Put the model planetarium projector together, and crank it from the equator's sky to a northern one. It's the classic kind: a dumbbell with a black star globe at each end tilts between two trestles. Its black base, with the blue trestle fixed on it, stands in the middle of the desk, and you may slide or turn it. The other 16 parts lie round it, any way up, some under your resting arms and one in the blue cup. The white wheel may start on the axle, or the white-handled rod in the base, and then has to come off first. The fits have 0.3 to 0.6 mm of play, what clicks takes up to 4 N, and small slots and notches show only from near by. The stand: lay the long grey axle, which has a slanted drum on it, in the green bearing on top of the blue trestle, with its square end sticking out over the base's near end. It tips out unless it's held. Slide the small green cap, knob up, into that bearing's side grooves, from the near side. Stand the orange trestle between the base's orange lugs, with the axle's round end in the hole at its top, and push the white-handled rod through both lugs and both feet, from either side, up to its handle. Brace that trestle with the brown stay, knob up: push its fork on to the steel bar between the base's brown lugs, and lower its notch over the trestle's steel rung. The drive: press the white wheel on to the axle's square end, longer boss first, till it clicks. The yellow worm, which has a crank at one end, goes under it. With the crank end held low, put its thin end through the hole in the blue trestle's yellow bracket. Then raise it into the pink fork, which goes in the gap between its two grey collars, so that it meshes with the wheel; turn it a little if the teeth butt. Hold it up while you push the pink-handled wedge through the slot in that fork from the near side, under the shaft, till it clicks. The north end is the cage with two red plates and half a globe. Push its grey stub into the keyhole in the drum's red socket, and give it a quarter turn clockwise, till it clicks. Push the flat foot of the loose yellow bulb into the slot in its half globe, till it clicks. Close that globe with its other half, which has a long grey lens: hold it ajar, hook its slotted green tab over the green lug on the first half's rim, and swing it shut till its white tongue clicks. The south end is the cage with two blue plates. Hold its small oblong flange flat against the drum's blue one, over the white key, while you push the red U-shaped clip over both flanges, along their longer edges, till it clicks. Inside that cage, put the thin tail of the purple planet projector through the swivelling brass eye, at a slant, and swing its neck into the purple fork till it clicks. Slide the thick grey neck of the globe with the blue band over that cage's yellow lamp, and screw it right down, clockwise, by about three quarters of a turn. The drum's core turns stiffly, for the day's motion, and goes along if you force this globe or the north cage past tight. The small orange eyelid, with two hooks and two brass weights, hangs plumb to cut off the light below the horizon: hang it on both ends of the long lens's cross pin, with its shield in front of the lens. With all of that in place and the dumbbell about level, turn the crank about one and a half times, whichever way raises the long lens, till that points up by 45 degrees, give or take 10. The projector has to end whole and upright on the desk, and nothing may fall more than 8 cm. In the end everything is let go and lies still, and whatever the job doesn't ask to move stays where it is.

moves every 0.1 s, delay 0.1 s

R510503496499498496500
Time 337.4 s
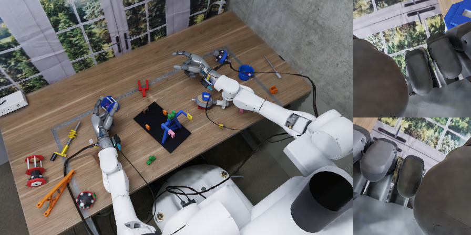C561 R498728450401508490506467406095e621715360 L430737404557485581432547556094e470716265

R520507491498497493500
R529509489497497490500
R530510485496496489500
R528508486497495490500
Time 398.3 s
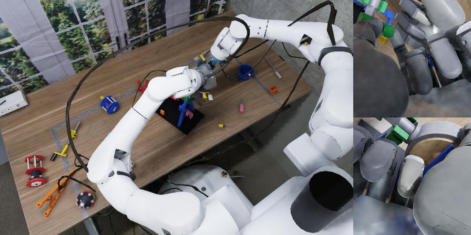C561 R504723410439536429477407473077e616649400 L519712399459586531565504576012e452679307

R502503499 L498509500
R502503499 L498508501
R502503499 L498508500
R502503499 L499508500
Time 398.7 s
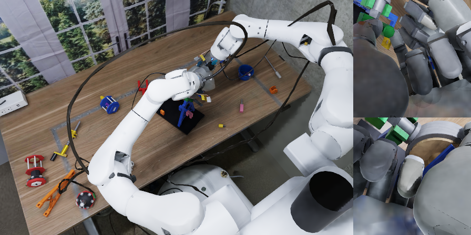C561 R504723410439536429477407473077e616649400 L518715399459586531565504576012e452680306

R502503499 L498505501
R502503499 L497503501
R502503499 L496501502
R502503499 L495501503
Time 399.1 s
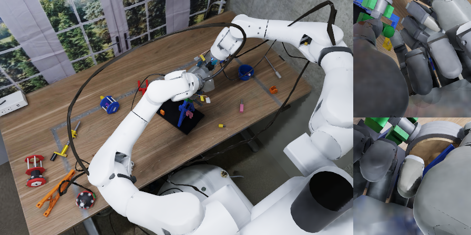C561 R504723410439536429477407473077e616649400 L518717400459586531565503576012e452681306

R502503499 L496501502
R502503499 L497501501
R502503499 L498501500
R502503499 L498501500
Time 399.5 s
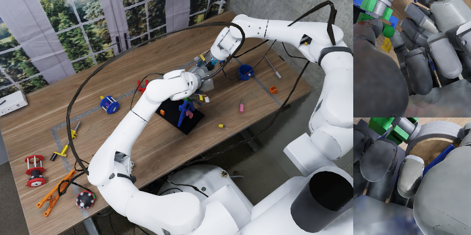C561 R504723410439536429477407473077e616649400 L517717400459586531565504576012e452680306

R502503499 L498501500
R502503499 L498501500
R502503499 L498501500
R502503499
R502503499
R502503499
R502503499
R502503499 L499500499
R502503499 L498500500
R502503499
R502503499 L499500501
R502503499 L499500501
R502503499 L499500501
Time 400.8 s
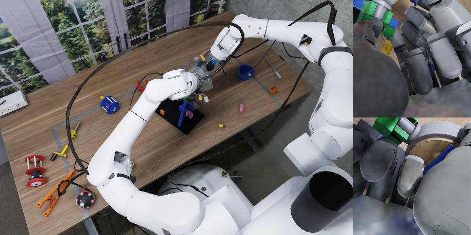C561 R504723410439536429477407473077e616649400 L516717401459586531565504576012e452680306

R502503499 L499500501
R502503499 L498500502
R502503499 L500500500
R502503499
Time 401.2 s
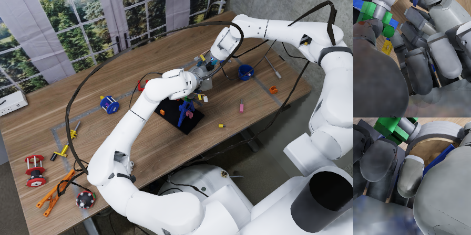C561 R504723410439536429477407473077e616649400 L516717401459586531565504576012e452680306

R502503499 L500499500
R502503499
R502503499
R502503499 L499499501
R502503499 L499499502
R502503499 L498499502
R502503499 L498499502
R502503499 L498499503
R502503499 L498499503
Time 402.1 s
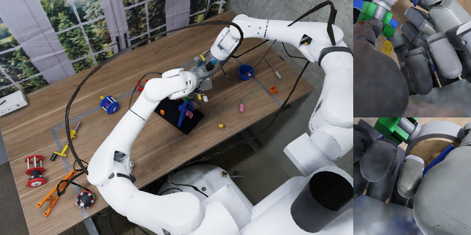C561 R504723410439536429477407473077e616649400 L516717401459586530565504576012e452680306

R502503499 L498499502
R502503499 L500500500
R502503499
R502503499
R502502499
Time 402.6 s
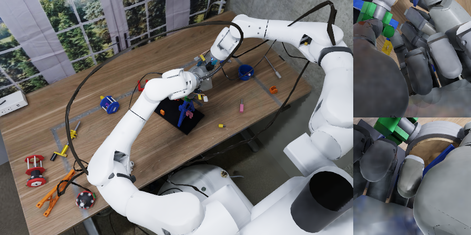C561 R504723410439536429477407473077e616649400 L516717401459586530565504576012e452680306

R502503499
R502503499 L501500500
R502502499 L502500499
R502503499
R502503499 L501499500
R502503499
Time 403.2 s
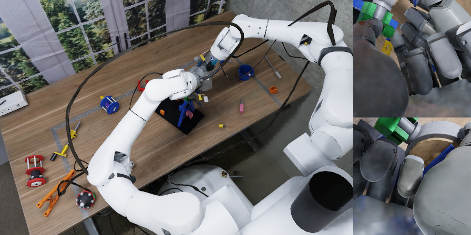C561 R504723410439536429477407473077e616649400 L516717401459586530565504576012e452680306

R502503499
R502502499
R502502499
R502503499
R502503499
R502503499
R502503499
R502502499
R502502499
R502503499 L500500500
R502503499 L499500501
R502503499
R502502499 L498500502
R502502499 L498500502
R502503499 L497500502
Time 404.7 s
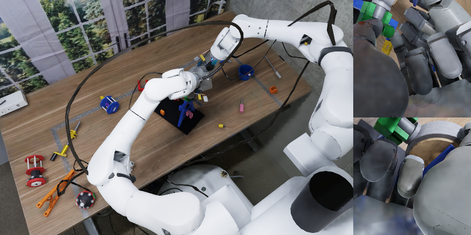C561 R504723410439536429477407473077e616649400 L516717401459586531565504576012e452680306

R502503499 L500500500
R502502499
R502502499
R502503499
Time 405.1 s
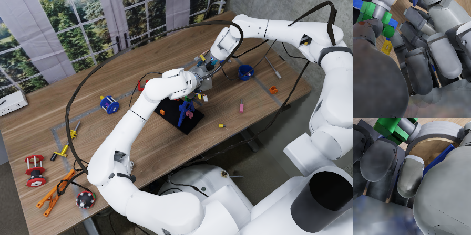C561 R504723410439536429477407473077e616649400 L516717401459586530565504576012e452680306

R502503499
R502502499 L499500501
R502502499 L498500501
R502503499 L497500501
R502503499 L497501502
R502502499 L497501502
R502502499 L500500500
R502503499
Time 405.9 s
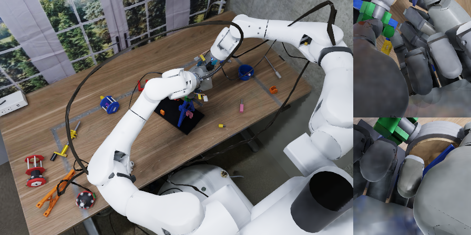C561 R504723410439536429477407473077e616649400 L516717401459586531565504576012e452680306

R502503499
R502502499
R502502499
R502503499 L501500499
R502503499 L502500498
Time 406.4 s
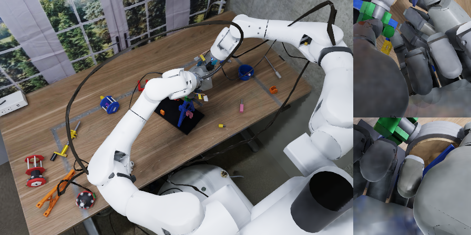C561 R504723410439536429477407473077e616649400 L516717401459586530565504576012e452680306

R502502499 L501500498500501500491
R502502499 L501500498501502500491
R502503499
R502503499
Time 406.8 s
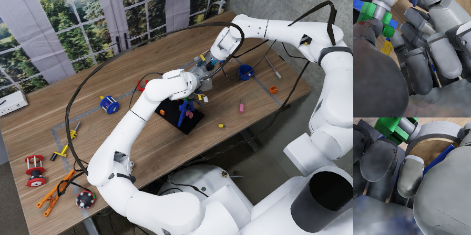C561 R504723410439536429477407473077e616649400 L516717401458585531565504576012e451680306

R502502499
R502502499
R502503499
R502503499
R502502499
R502502499
R502503499
R502503499 L500500501
R502502499 L499500501
R502502499 L498500502
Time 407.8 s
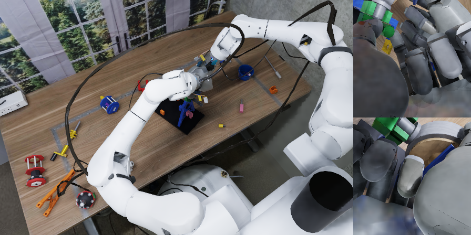C561 R504723410439536429477407473077e616649400 L516717400459585532566503575012e451680306

R502503499 L498500502
R502503499 L497500502
R502502499 L497500502
R502502499 L497500503
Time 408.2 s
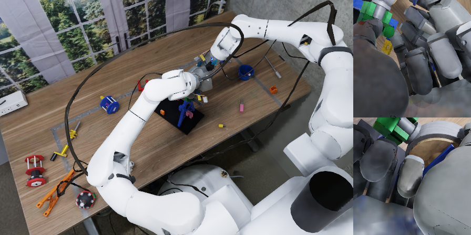C561 R504723410439536429477407473077e616649400 L516717401459586532566503575012e451680306

R502503499 L495500504
R502503499 L500500500
R502502499 L500500500500500500491
R502502499
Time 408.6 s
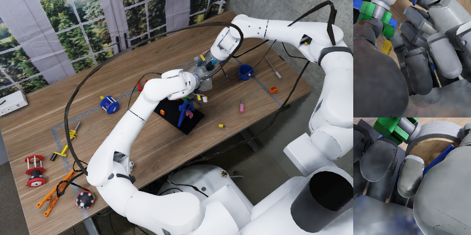C561 R504723410439536429477407473077e616649400 L516717401460586532566503575012e451680306

R502503499
R502503499
R502502499
R502502499 L498500501
R502503499 L498500501
R502503499 L498500501500499501491
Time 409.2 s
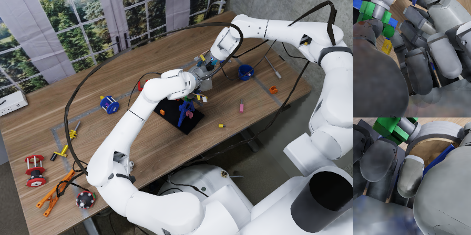C561 R504723410439536429477407473077e616649400 L516717401460586532567503574012e451680306

R502502499 L497500502
R502502499 L496499502500498501491
R502503499 L496499502
R502503499 L496499502
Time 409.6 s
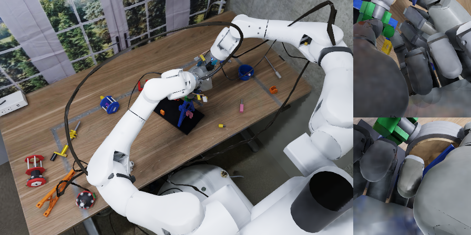C561 R504723410439536429477407473077e616649400 L516717401460586532566503575012e451680306

R502502499 L496500503
R502502499 L496500503
R502503499 L496500502
R502503499 L496500502
R502502499 L496500502
R502502499 L496500502
R502503499 L496500502
R502503499 L496500502
R502502499 L496500502
R502502499 L497500501
R502503499 L499500500
R502503499 L499499499
R502502499 L500499499501499502491
R502502499
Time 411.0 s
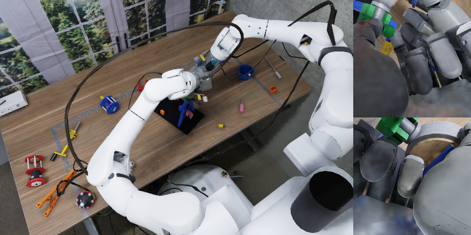C561 R504723410439536429477407473077e616649400 L515717401458585531565504576012e451680306

R502503499 L502500499
R502503499 L502500499
R502502499 L502500499
R502502499 L502500499
R502503499
R502503499
R502502499
R502502499
R502503499 L501500499
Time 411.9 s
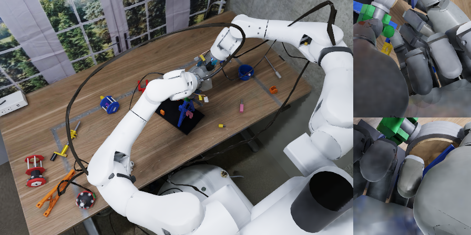C561 R504723410440536429477407473077e616649400 L516716401457585532565504576012e452680306

R502503499 L500500500
R502502499 L499500501
R502502499
R502503499 L497500502
R502502500 L497500502
R502502499 L497500503
R502502499 L495500504
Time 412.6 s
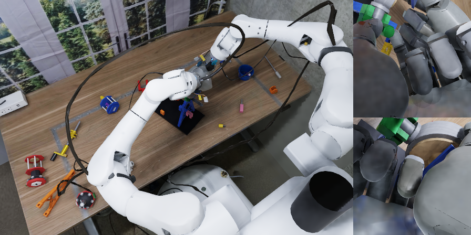C561 R504723410439536429477407473077e616649400 L515717401458585532565504576012e451680306

R502502500 L494500505
R502502499 L500500500
R502502499 L500500500500500500491
R502502499
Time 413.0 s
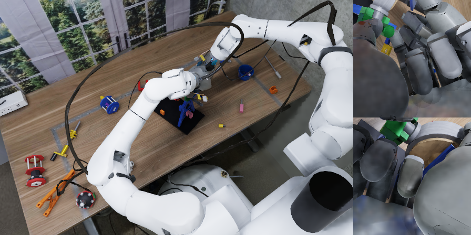C561 R504723410439536429477407473077e616649400 L515716401458585532565504576012e451679306

R502502499
R502502499
R502502499
R502502499 L499501501
R502502499 L499501500
R502502499 L498501501
R502502499 L497501503
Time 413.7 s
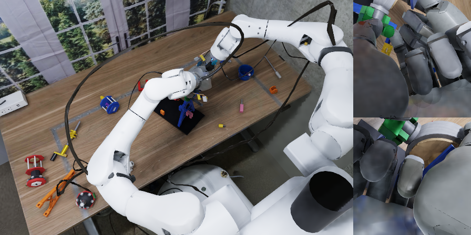C561 R504723410440536429477407473077e616649400 L515717401458585532566504575012e451679306

R502502500 L497501503
R502502499 L500500500
R501502499
R501502499
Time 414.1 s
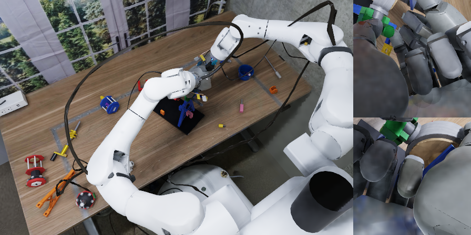C561 R504723410439536429477407473077e616649400 L515716402458585532566504575012e451679306

R502502499
R502502499
R501502499 L500501500
R501502499 L500502500
R502502499 L500503500
R502502499 L500503500
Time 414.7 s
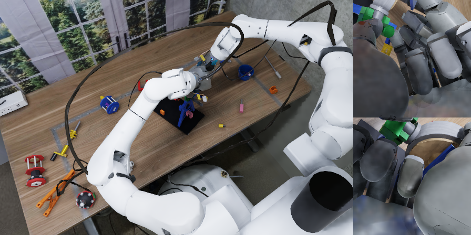C561 R504723410439536429477407473077e616649400 L515717402458585532566504575012e451679306

R501502499 L500500500
R501502499
R502502499
R502502499
R501502499
R501502499
R502502499
R502502499
R501502499
R501502499 L500501500
R502502499 L500502500
R502502499 L500503499
R501502499 L500504499
R501502499 L500500500
R502502499
R502502499
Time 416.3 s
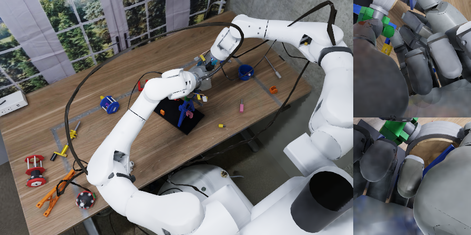C561 R504723410439536429477407473077e616649400 L515717402458585532566504575012e451680306

R501502499
R501502499
R502502499
R502502499
R501502499
R501502499
R502502499
R502502499 L500501500
R501502499 L500502499
R501502499 L499502499
R502502499 L499503499
R502502499 L499504499
R501502499 L499504498501499500491
R501502499 L500500500500500500491
R502502499 L500500500500500500491
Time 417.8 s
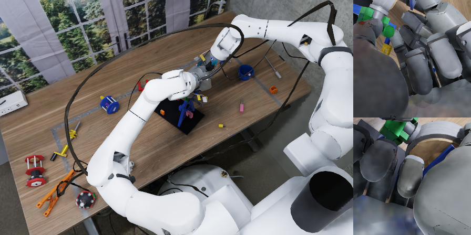C561 R504723410439536429477407473077e616649400 L515717402458585533565503576012e451680306

R502502499
R501502499
R502502499
R502502499
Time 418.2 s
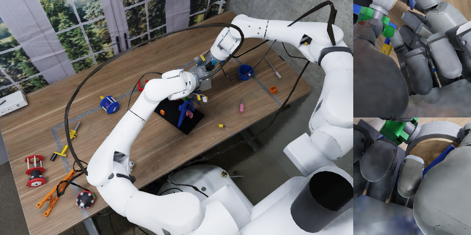C561 R504723410439536429477407473077e616649400 L515717402458584533565503576012e451680306

R501502499
R501502499
R502502499
R502502499
R501502499
R501502499
R502502499
R502502499 L500501500
R501502499 L499502499
R501502499 L499502499499500500491
R502502499 L499503499
R502502499 L499503499498499501491
R501502499 L499504498
